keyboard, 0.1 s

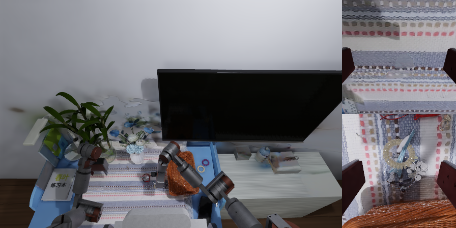R -92 1131 453, -17 99 1, 5 0 100, 66. L -481 1136 503, 0 100 -1, 100 0 0, 84. Camera 1222, -1 75 67, 100 1 0

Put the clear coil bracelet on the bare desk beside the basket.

R> a3 f7 s2 x1
